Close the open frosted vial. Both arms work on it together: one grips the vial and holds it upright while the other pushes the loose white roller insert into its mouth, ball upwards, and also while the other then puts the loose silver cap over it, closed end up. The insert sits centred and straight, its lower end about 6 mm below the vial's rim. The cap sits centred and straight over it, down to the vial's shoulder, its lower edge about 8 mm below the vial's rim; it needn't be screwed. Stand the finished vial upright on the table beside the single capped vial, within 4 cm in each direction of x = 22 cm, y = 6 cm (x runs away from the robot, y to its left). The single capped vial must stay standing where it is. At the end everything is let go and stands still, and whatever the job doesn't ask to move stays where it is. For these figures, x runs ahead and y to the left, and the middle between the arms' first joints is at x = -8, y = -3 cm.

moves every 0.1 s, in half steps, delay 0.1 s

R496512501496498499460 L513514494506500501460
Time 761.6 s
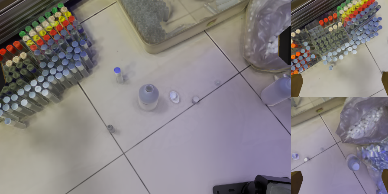C576 R572609306495589546600503507095 L423606288493588547599499515094

R492524503492494497460 L526526489510502501460
R487540504486492496467 L543542479518502502475
R485550508485488494487 L553540479526502503495
R485552508485488494493 L553540481532500502500
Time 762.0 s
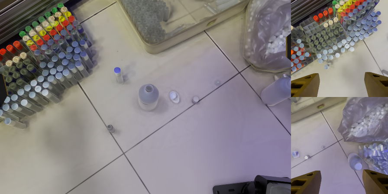C576 R570614306493591540599503510043 L430614283495586550599499513051

R485554510483486492500 L550538488534500502500
R485554510483486492500 L549540492534498502500
R485558510483484492500 L549540494534498502500
R489546507487488492500 L532524500528494502500
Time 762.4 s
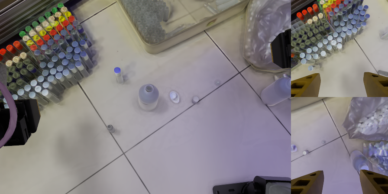C576 R567623307493595531599502516043 L440624278497579561600499507051

R489544507487486492500 L530522500530492500500
R487546508485486492500 L534526499532492500500
R483558508481484491500 L546544490532494500500
R487550504483486494500 L529528494526490499500
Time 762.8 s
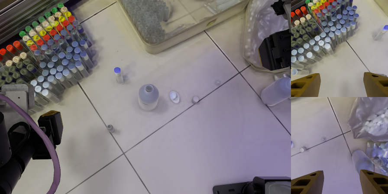C576 R564630308494597523598501522043 L448632274499570571600499503051

R488548502485486494500 L525522497528486500500
R488548502485486492500 L527524497530484500500
R484556502481484491500 L538540487532488500500
R488548502483486494500 L519528492529484498500
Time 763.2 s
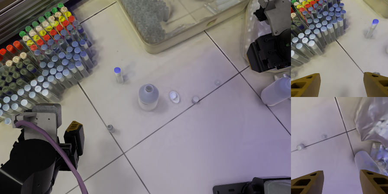C576 R562638309495599515596501528043 L457640271501563578600501498051

R490550501483486494500 L513522494531480496500
R488550500483486492500 L519522494535478495500
R484558500479482491500 L536536487535486497500
R486548498481486493500 L519526492529482496500
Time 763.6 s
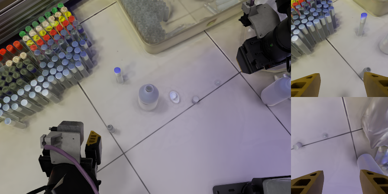C576 R559646311497600507594501533043 L465648267503554584600502495051

R488552496479484493500 L512524498533478494500
R488554496479484491500 L520526499538480491500
R487556494477482491500 L529536494537488493500
R483570494477484491500 L527536497539486493500
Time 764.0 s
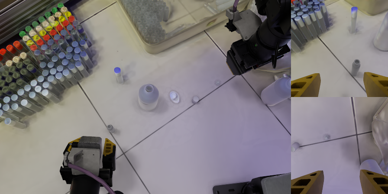C576 R557654312499600498592502539043 L470657265500544590600506497051

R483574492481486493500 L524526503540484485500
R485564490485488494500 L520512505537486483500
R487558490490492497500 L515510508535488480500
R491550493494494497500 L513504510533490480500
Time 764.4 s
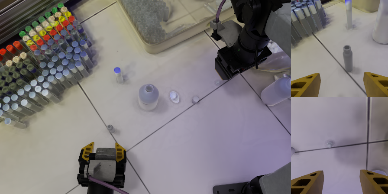C576 R554664312501600491590503544043 L474665264497532595600507501051

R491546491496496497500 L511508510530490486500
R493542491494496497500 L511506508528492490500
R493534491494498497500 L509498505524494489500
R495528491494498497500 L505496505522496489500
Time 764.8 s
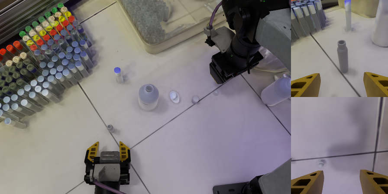C576 R553670312501600492589503545043 L476669265495524597600504504051

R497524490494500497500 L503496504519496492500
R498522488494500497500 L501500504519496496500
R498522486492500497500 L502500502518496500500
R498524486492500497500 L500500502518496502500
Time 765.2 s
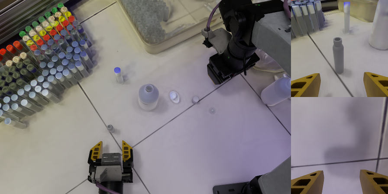C576 R552673312501600493589502545043 L477671266495518598600499506051

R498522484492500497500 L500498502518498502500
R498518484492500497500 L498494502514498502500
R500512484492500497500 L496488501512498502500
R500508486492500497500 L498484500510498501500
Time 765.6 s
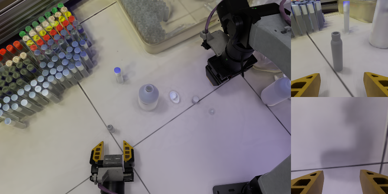C576 R551674312501600493589502545043 L478673266495515599600498506051

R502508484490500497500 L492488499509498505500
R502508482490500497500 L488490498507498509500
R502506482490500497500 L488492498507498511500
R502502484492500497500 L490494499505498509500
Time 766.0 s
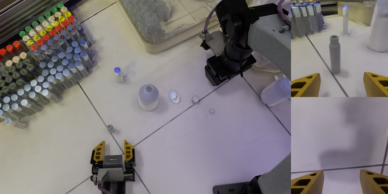C576 R551675312501600492589503545043 L478672266495513599600496506051

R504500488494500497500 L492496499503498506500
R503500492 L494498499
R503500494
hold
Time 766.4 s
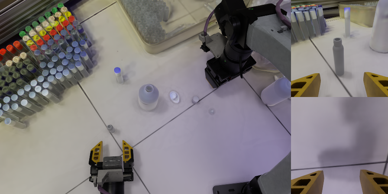C576 R552675310503599489589503545043 L477671266493511599600501507051

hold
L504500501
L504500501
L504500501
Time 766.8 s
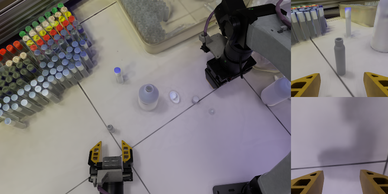C576 R552675310503599489589503545043 L477671266493511599600501507051

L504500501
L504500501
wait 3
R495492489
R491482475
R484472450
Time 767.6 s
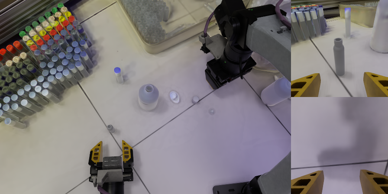C576 R552676308503599487589503545043 L477671266493511599600500507051

R482458439
R484456450506502503500
R486470456506502503500
R487490460
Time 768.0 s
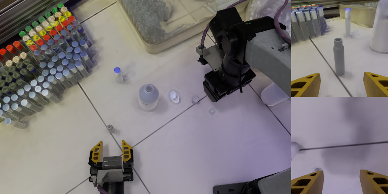C576 R549672299504599488589502546043 L477671266493511599600500507051

R487500458
R486498472506502503500
R486494486510504503500
R487492494511502506500
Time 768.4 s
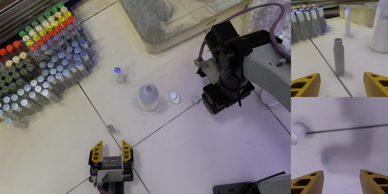C576 R548674291506599485589502546043 L477671266493511599600500507051

R486494496509502505500
R488496496509502505500
R486496496509502505500
R486496496509502505500
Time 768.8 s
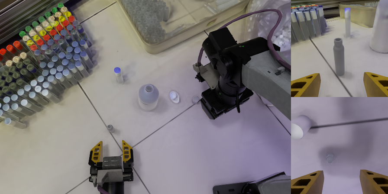C576 R548675288506599485589502546043 L477671266493511599600500507051

R488494502509502505500
R489492509509502505500
R490490513509502505500
R490490511509500507500
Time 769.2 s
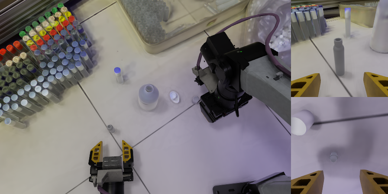C576 R547675287506599486589501545043 L477671266493511599600500507051

R490490511507500507500
R490490511507500505500
R493492509507500505500
R493494507505500505500
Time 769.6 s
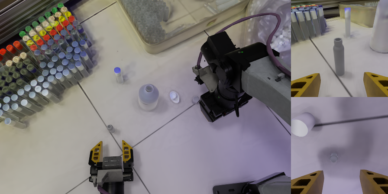C576 R547674288505599488589501545043 L477671266493511599600500507051

R495496505
hold
hold
hold
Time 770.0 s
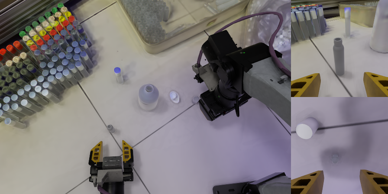C576 R546674289503599490589502545043 L477671266493511599600500507051

hold
R494506497498500500492 L501500508500496500500
R489512494498500500492 L500500516500492500500
R487518494498500500490 L499500524500486500485
R489524492498500498493 L498500530500484500485
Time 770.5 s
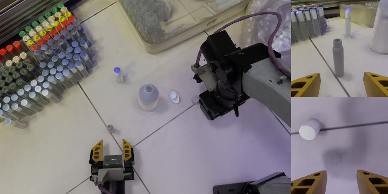C576 R545674289502600491589502546033 L477671268490511599600500510044

R495526493 L500500530500484500492
R499526496 L497500526500488502500
R500524498 L497500522500490502500
R503520496 L498500516500494502500
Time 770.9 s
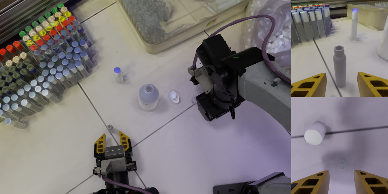C576 R544676289502600491589502546029 L477671272482511598598500518036

R503520496 L500500514500494502500
R503522494 L500500516500494500500
R503524494 L498500518500492500500
R503522494 L496502516500492502500
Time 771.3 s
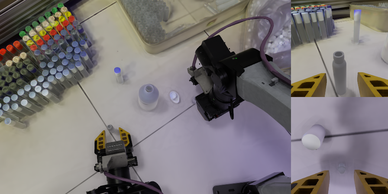C576 R544678289502600491589502546029 L476671275479511597598500521036

R503516494 L499500510
R503514496 L499502504
R503512494 L496502501
R503512494 L496504501
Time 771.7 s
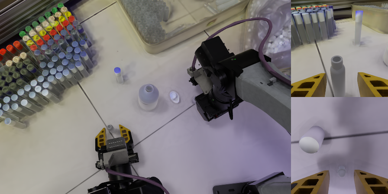C576 R544678289502600491589502546029 L477671276477511597597500523036

R503510494 L496502501
R503506496 L496502501
R502502498
hold
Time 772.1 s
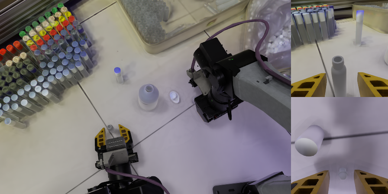C576 R544680288503599489589502546029 L476671276477511597597500524036

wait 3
L498500500500500500494
R502500500 L496500501500502500494
R502500500500500500479 L496500501500502498467
R502500500500500500479 L496500499500500498470
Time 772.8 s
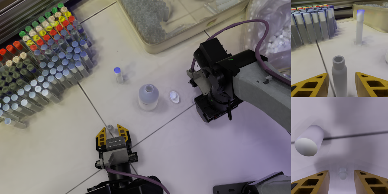C576 R544680288503599489589502545018 L475672276476511597597502524014

R502500500500500500491 L502496500501500496487
L502498500500500498487
L502496500501500496487
hold
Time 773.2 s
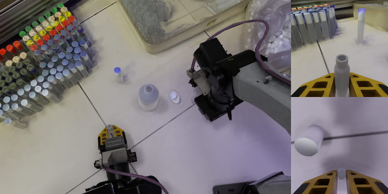C576 R544680288503599489589502545010 L475672276476511597597502524014

R502476500 L499484504
R502452500 L499472510501498496490
R497422506 L493474525500490498490
R490398517 L487486539499482504490
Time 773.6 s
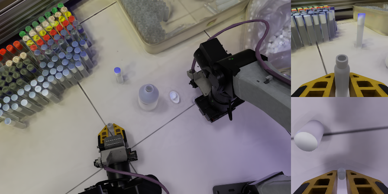C576 R544677287504599487589502545010 L475668278475511596597497525014

R487398519505500505500 L488500543497480508490
R483406520505500507500 L492504545497480506490
R479414521503500506500 L492506545497482506490
R470414532507500509500 L488506547497480506490
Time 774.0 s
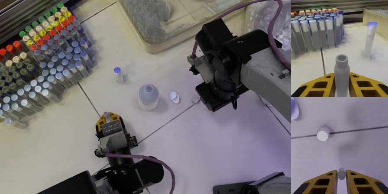C576 R542664293502600492589502546010 L473667285463511592593497538014

R472434527505500509500 L492506533497486506490
R468442526503500508500 L497506526497490504490
R466446528499502510500 L495510520497492506490
R456434541502502512500 L493514521497490506490
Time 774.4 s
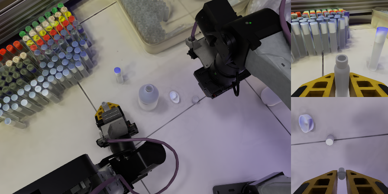C576 R537654299498600496589503546010 L472668290456511589589498545014

R464444531505502511500 L496512516497492506490
R456446526503500510500 L499514510497496504490
R448450523501500510500 L499520504
R435444534504500513500 L498526502
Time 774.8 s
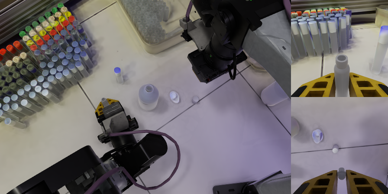C576 R531646306494600500589506546010 L471669292453512587588500547014

R448456523505502511500 L500520502
R440470508501504510500 L503508504
R430482499497504508500 L503502504
R409486500497502508500 L503502504
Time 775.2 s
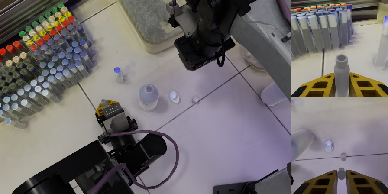C576 R522642310490599502588508547010 L471671292453512587588501548014

R425488502499502508500 L502502502
R427486500501506508500 L502504502
R425486500501506508500
R411484504503506508500
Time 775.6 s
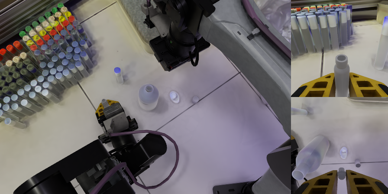C576 R510642310488599502588509547010 L471672293453511587588500548014

R425488502501504508500
R426492498499506508500
R426490498499506508500
R411488502501506508500
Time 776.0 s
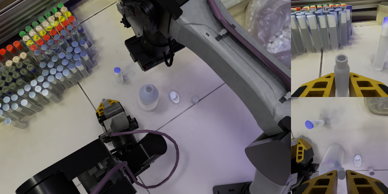C576 R498642310486599502588511547010 L472672293453511587588499548014

R426490498501504508500
R434504481493504505500
R439518470485504504500
R430524465481502506500
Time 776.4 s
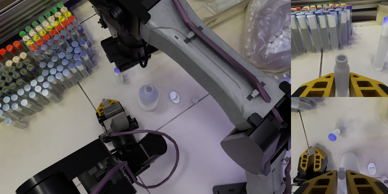C576 R487643308484599501588513546010 L472672293453511587588499548014

R432538453475500505500
R441542442471498504500
R453538441471498504500
R464526455477500505500
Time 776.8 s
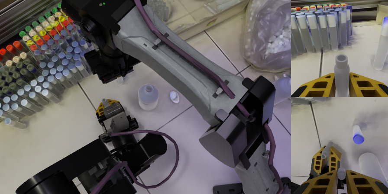C576 R478651301485598488587519546010 L472672293453511587588499548014

R470524464481500504500
R474526468484502502500
R478530471486500502500
R479528473488500502500
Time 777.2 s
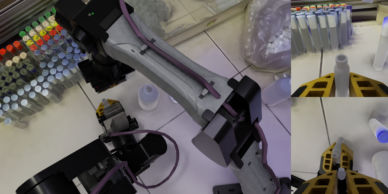C576 R475654296484597481587523545010 L472672293453511587588499548014

R482526482492500503500
R481522487496502503500
R483522492
R483520492
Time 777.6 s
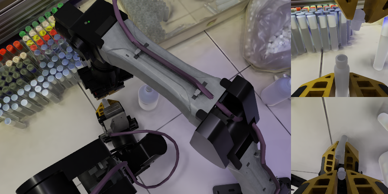C576 R474658294485597478587523544010 L472672293452511587588499548014

R483516492
R483512494
R485506494
R486498496499500506500
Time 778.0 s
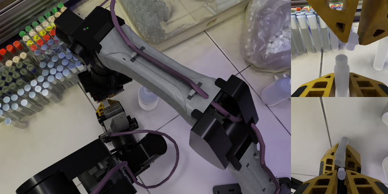C576 R473661293485597478587523544010 L472672293452511587588499548014

R488498496
R491496495
R491496495
R493496495
